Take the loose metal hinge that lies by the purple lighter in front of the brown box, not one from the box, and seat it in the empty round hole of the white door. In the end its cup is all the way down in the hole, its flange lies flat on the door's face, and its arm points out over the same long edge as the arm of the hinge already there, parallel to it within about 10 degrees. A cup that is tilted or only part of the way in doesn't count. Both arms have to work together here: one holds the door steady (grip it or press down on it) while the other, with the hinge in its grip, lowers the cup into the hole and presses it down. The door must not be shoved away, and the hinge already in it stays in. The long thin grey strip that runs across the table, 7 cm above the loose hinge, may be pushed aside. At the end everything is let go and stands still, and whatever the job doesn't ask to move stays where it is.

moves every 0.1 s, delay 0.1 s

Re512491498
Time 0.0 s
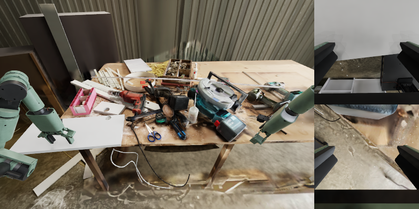C538 R610625348500596527575482564077e652606313 L388637348501600501600499497078e357614313 E500537

R496500501e522483497
R497499501e526478496
R498499501e525477497
R498499501e523476496
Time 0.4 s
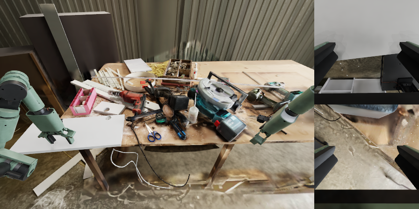C538 R610625347500596527575482564077e660600311 L388637348501600501600499497077e357614313 E500537

R497499500e522474497
Re526468495
Re528465494
R500501498e528462493
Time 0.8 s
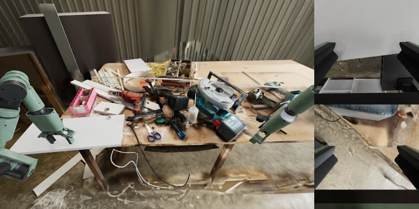C538 R610625348500596528574482565077e668591310 L388637348501600501600499497077e357614313 E500537

R501501498e528459492
R501501497e527457492
R502501497e525456491
R502501497e523455491
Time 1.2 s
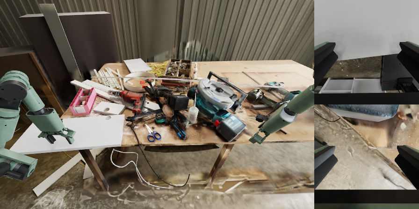C538 R609624348500596528573481565077e675579309 L388637348501600501600499497077e357614313 E500537

R502502497e520457492
R502502498e516460490
R501502497e514463488
R501500496e512461489
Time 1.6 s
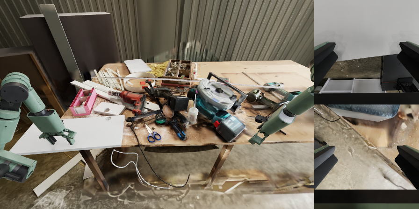C537 R609625351499596528573482566077e680568311 L388638350502600501600498497077e356613313 E500537

R502501497e510463490
R501504498e508466491 L500502500
R501506499e506470492 L500505500
R501507499e505472493 L499507500
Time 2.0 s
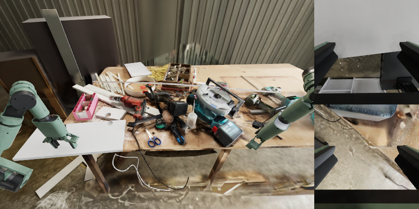C538 R608631345499596527574482565077e681563302 L387643345502600501600498497077e353614303 E500537

R501508498e504473495 L499508499
R500509498e503475496 L499509499
R500509499 L499509500
R501509499 L499509500
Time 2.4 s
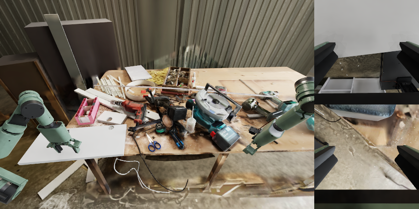C537 R615644355499596527574483565077e690568311 L393656352502600501600498498077e358622305 E500537

R501511499 L500510500
R500509499 L500509500
R500507499 L500506501
R500504500 L500504500
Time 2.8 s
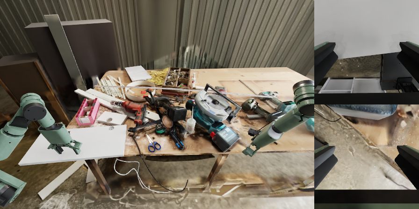C537 R615647354499596527574483565077e690568311 L393659352501600501600499498077e358623303 E500537

L500502500
hold
hold
hold
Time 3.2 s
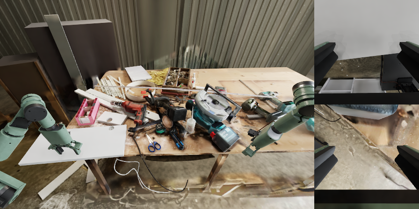C537 R615648355499596527574483565077e690568311 L393660352501600501600499498077e358623303 E500537

R502498502500502500500e500500500
R508493506501507500500e500499500
R515486512503514500500e500499499
R522478517505521500500e500499500
R529472520506526500500e500498500
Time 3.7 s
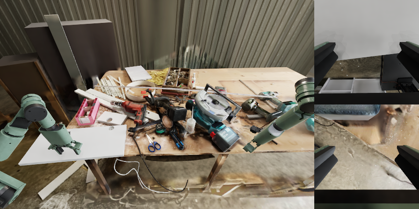C537 R619644358503595530583481552077e690568310 L393660352501600501600499498077e358623303 E500537

R534467520507530500500e500498499
R538463517508533502500e500498499
R540461514509535503500e501498497
R542460509510537503500e501497499
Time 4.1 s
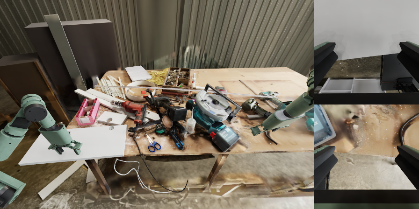C537 R634630366517592536598480506077e690567310 L393660352501600501600499498077e358623303 E500537

R540459504510537504500e500497499
R538461499510535505500e501497499
R534465495509532505500e501497498
R530470493508529504500e501496499
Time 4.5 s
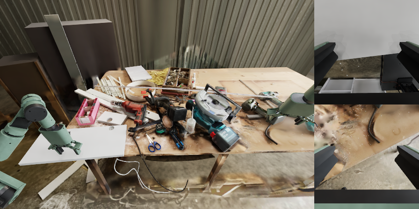C537 R651613367530588536587490452077e691566309 L393660352501600501600499498077e358623303 E500537

R524476492507524504500e501497499
R517482493505517503500e501498499
R510490495503510502500e500499499
R503496498501504501500e500499500
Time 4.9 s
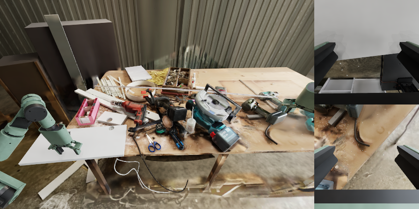C537 R659604365537587533568499427077e691565309 L393660352501600501600499498077e358623303 E500537

hold
hold
hold
hold
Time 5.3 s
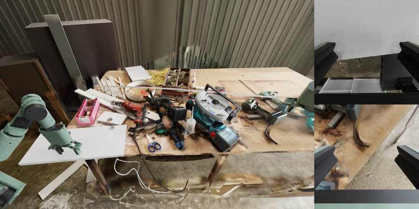C537 R660604364537587533566500425077e690565310 L393660352501600501600499498077e357623302 E500537

B504503504
B508506509
B512508512
B515511515
B517512517
B517512518
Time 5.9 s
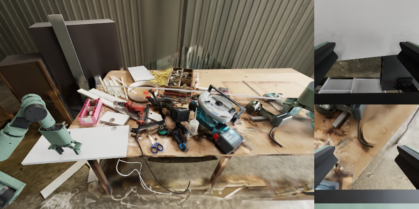C538 R660601360537587533566500425077e690562305 L393657351501600501600499497077e357620302 E500537

B517512518
B517512518
B517512518
B517513518
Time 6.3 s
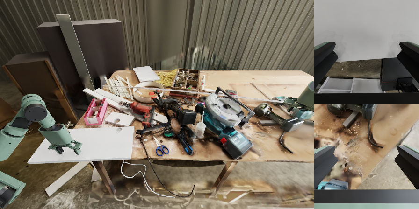C537 R654601363537587533566500425077e684562308 L387657351501600501600499498077e351620301 E500537

B517513517
B517513517
B517512517
B516512518
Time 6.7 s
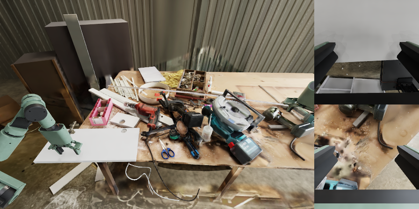C538 R655602361537587533566500425077e685563306 L388658350501600501600499498077e352621301 E500537

B516512518
B516512518
B517512518
B517512518
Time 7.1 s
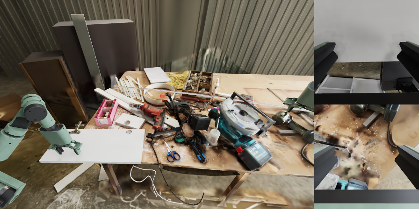C538 R655602359537587533566500425077e685563304 L388658349501600501600499497077e352621300 E500537

B517512518
B517512517
B517512517
B517512517
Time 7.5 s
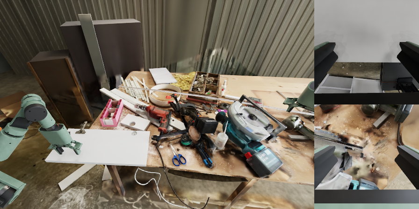C539 R651605361537587533567500426077e682566306 L384661348501600501600499498077e349624298 E500537

B517513517
B517513518
B517513518
B517512518
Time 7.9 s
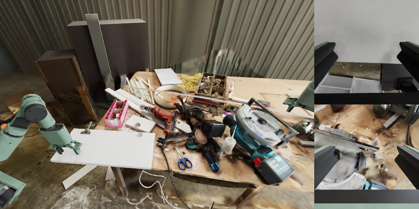C539 R654606353538587532565500424077e683567297 L387662348501600501600499496077e350625299 E500537

B517512518
B517512518
B517512518
B517512518
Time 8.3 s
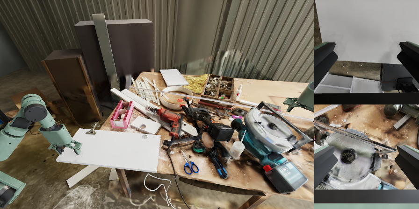C538 R654601359537587533566500425077e684562303 L387657348501600501600499498077e351620298 E500537

B517512518
B517512518
B516512518
B516512517
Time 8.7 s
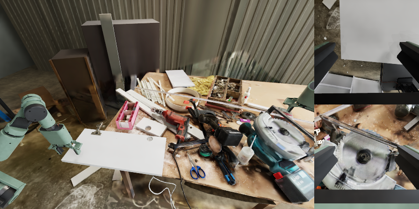C538 R655603361537587533566500425077e686564305 L388659350501600501600499497077e353622301 E500537

B517512517
B517512518
B517512517
B517512518
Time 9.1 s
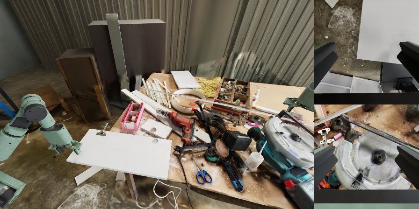C538 R649603362537587533566500425077e679565306 L382660350501600501600499498077e346623301 E500537

B517512518
B517512518
B517512518
B517512518
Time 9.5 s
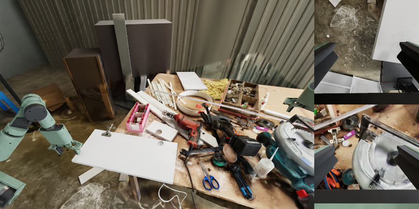C539 R653605357537587533566500425077e684566302 L386661345501600501600499498077e351624295 E500537

B517512518
B517512518
B517512517
B517512518
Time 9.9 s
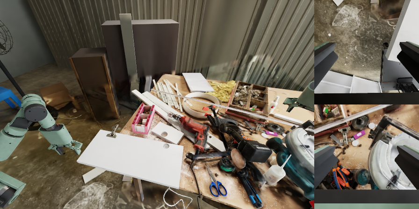C537 R657596363537587533567500426077e688557308 L390652348501600501600499499077e355615298 E500537

B517512518
B517512518
B517512518
B517512517
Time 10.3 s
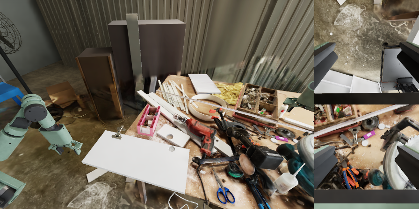C538 R653602359537587533566500425077e683563303 L386658349501600501600499497077e350622299 E500537

B513509513
B509506508
B505503505
hold
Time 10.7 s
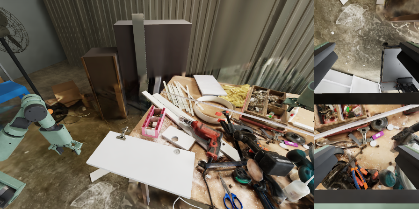C538 R654603360538587532565500424077e684564304 L387659352501600501600499496077e350622303 E500537

hold
hold
hold
L502500501e500499501
L509499504500499499500e501498504
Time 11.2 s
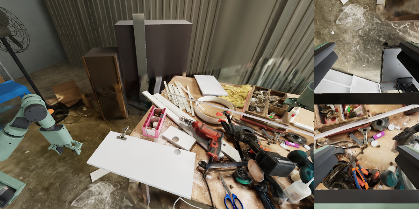C538 R654603359538587532565500424077e684564303 L387659352501600501600499496077e350622303 E500537

L519498507501498497500e502496507
L529497511502497495500e503493511
L537496512501496494500e504491515
L544495513500496493500e506488519
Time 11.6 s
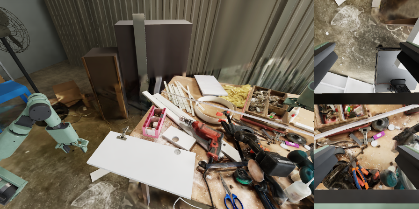C538 R654603359538587532565500424077e684564303 L396659355507600502600493500077e352620307 E500537

L550494512500495492500e507486521
L556493510499493492500e507484522
L559492507498492491500e509482524
L560491504496490490500e509480524
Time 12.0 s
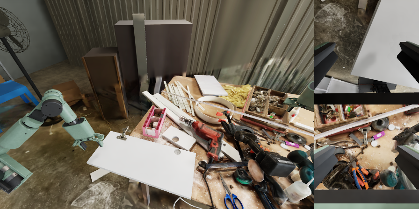C538 R654603359538587532565500424077e684564303 L419657359518598502598482511077e354614315 E500537

L561490500494489491500e510478525
L560489498492488491500e511476526
L558490495491486492500e510474525
L555490493490485493500e510473524
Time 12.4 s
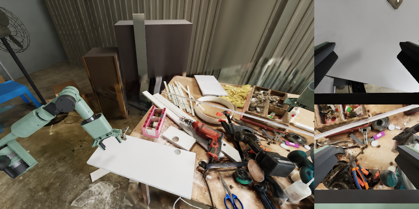C538 R654603359538587532565500424077e684564303 L444653359531595497591471531077e359606325 E500537

L552490492488484493500e511473522
L548490492487483494500e511473521
L543490492487482496500e511472520
L538490494486482497500e510472518
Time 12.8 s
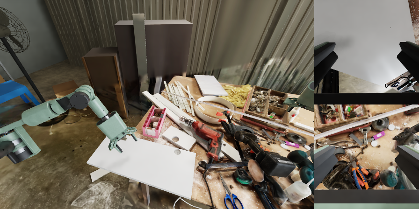C538 R654603359538587532565500424077e684564303 L466650355541590488576472558077e363595334 E500537

L534491497486482497500e509473516
L530492499487481498500e508474513
L527492501488482498500e508476512
L523493503489484498500e507478510
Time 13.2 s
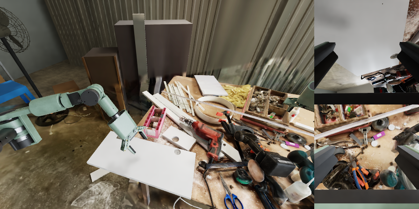C538 R654603359538587532565500424077e684564303 L480647353549586483555485582077e367584341 E500537

L519493505490485499500e506480508
L515494505492487500500e506483507
L512495505494489500500e504487505
L508496504495492499500e503490503
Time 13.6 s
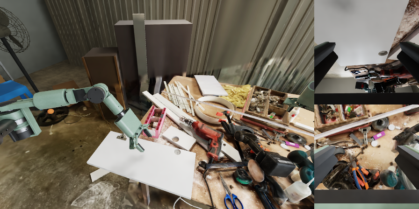C538 R654603359538587532565500424077e684564303 L487644354553583482536497593077e369577344 E500537

L505498503497496499500e501494502
L502499501e501498501
hold
hold
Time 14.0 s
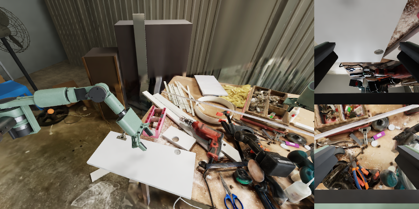C538 R654603359538587532565500424077e684564303 L489644355555582482531500595077e370574345 E500537

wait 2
R500503502e501500499
R499513508498498502500e502502496
R498525514495497505500e503506493
R500537519493497507500e504508490
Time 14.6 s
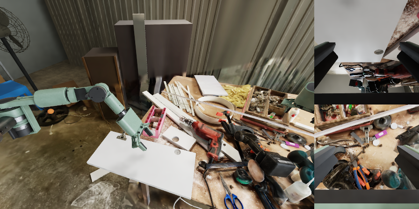C538 R653607362535589531566500425077e684565302 L489644355555582482531500595077e370574345 E500537

R505547523493497507500e506508488
R513554523494497507500e507509485
R521557522496498506500e507509483
R529557518497500504500e506507484
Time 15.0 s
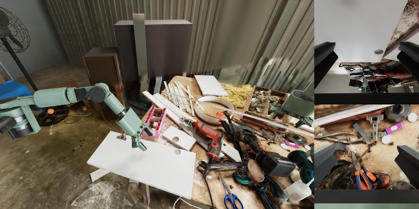C538 R656627371524594524570501429077e686568297 L489644355555582482531500595077e370574345 E500537

R534554514497500502500e505506486
R535546509e505504488
R530535505e504503490
R519521502e502502494
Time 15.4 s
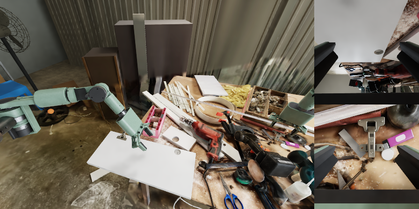C538 R670648377521595522570501429077e689571292 L489644355555582482531500595077e370574345 E500537

R508508500e501500499
R502501500
hold
hold
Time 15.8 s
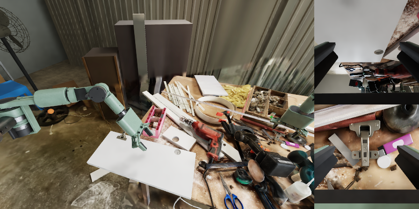C538 R674651377521595521570500429077e689571290 L489644355555582482531500595077e370575345 E500537

hold
R501505502500500499485 L500505500
R502510503500500499485 L500510500
R502513504500499499474 L501513499
R502513504500499499487 L501513499
R502513504500500499481 L500513498500501501500
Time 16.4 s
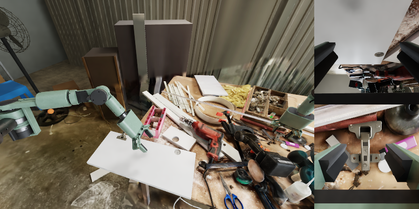C538 R675655379522595522571500429050e689573291 L489647355555581482531501595077e370576344 E500537

R502513504500500500487 L500513498
R502511503500500500488 L501513499
R502508502 L501512499
R501503501500500500492 L500512499
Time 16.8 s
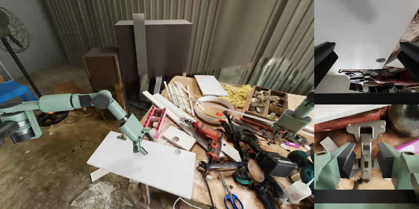C538 R676660380523595522571499429031e688575291 L489653355554582481532501595077e371579344 E500537

R500501500500500500492 L500513499
R500500500500500500472 L500513499501501500500
R500500500500500500479 L501513499
R499495499500500500485 L501511499
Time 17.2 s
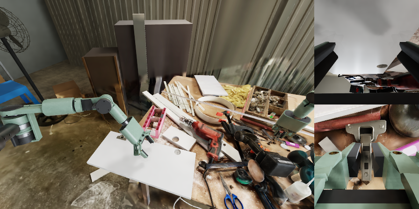C538 R676661380523595522571499429016e688575292 L490658354554582482532500595077e372582343 E500537

R498490498501500500485 L500510499
R499493498500500500485 L500506500
R499494498 L500504500
R497493497 L500503500
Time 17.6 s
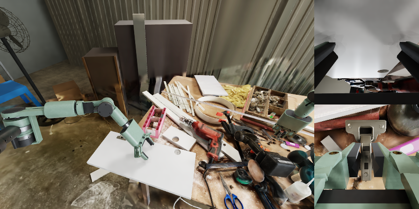C538 R675659379523595522571499429016e688574291 L490662354554582482532500595077e372584342 E500537

R497493497 L500503500
R497494497 L500503500
R497494497 L499503500
R497495497 L500503500
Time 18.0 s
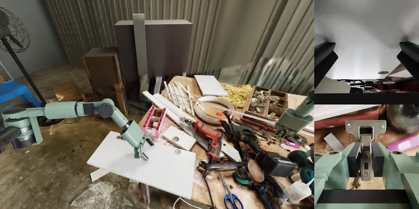C538 R674656378523595522571499429016e688573291 L490663354554582482532500595077e372584342 E500537

R497496497 L500503500
R497496498
R498496498
R498496498
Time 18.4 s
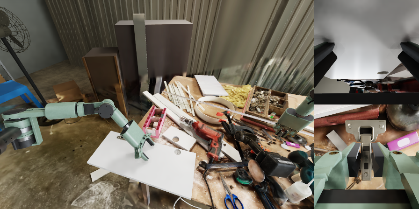C538 R673655377523595522571499429016e689573291 L490663354555582482532500595079e372585342 E500537

R498497498
R499497498
R499497498
R499498499
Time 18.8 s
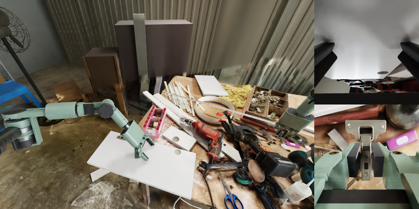C538 R672654376523595522571499429016e689572290 L490663354555582482532500595079e372585342 E500537

R499498499
R499498499
R499498499
R499498499
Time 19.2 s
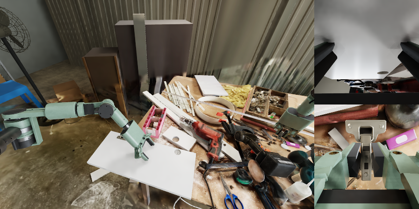C538 R671653376523595522571499430016e689572290 L490663354555582482532500595079e372585342 E500537

R499498499
R499497499
R498497499
R499498499
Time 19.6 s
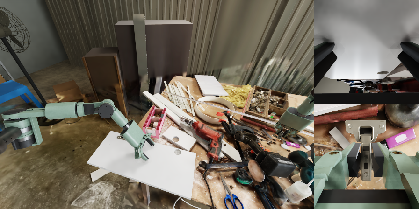C538 R671652375523595522571499429016e689571290 L490663354555582482532500595079e372585342 E500537

R499498499
R499498499
R499499499
hold
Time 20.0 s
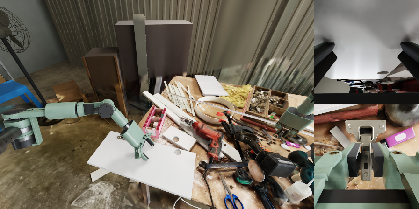C538 R670652375523595522571499430016e689571290 L490663354555582482532500595079e372585342 E500537

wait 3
R497497500500499500490e499500501
R488492502499495499490e496503507
R477484503497490499490e492506515
R467476504495486499490e487508523
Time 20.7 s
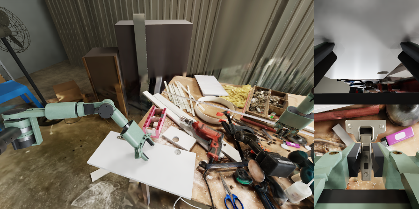C538 R667649375523595521574497433016e688572292 L490663354555582482532500595079e372585342 E500537

R461469503494483499490e483509529
R457463501493480499490e479509533
R456458497493479499490e476507535
R457454493493477499490e473505536
